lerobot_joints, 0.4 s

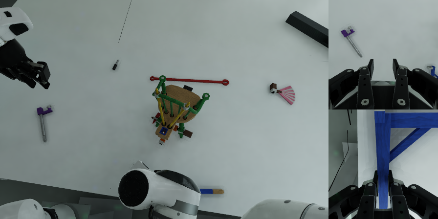R joints 42 6 27 -139 -14 137 -16, 166 14 20, 3 -16 -99, 99 13 1, 17. L joints 26 -34 -22 -130 -12 99 11, 392 417 312, 0 0 -100, 5 -100 0, 40. Camera 140 8 756, 45 5 -89, 14 -99 1
{"right_j1.pos": 42.4, "right_j2.pos": 6.0, "right_j3.pos": 26.5, "right_j4.pos": -138.9, "right_j5.pos": -14.4, "right_j6.pos": 136.7, "right_j7.pos": -16.0, "right_grip.pos": 19, "left_j1.pos": 26.5, "left_j2.pos": -34.1, "left_j3.pos": -21.8, "left_j4.pos": -130.1, "left_j5.pos": -12.2, "left_j6.pos": 98.6, "left_j7.pos": 10.5, "left_grip.pos": 46}

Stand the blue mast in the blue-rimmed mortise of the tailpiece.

{"right_j1.pos": 40.2, "right_j2.pos": -9.1, "right_j3.pos": 24.8, "right_j4.pos": -143.9, "right_j5.pos": 9.9, "right_j6.pos": 134.5, "right_j7.pos": -38.1, "right_grip.pos": 0, "left_j1.pos": 26.5, "left_j2.pos": -34.1, "left_j3.pos": -21.8, "left_j4.pos": -130.1, "left_j5.pos": -12.2, "left_j6.pos": 98.6, "left_j7.pos": 10.5, "left_grip.pos": 45}
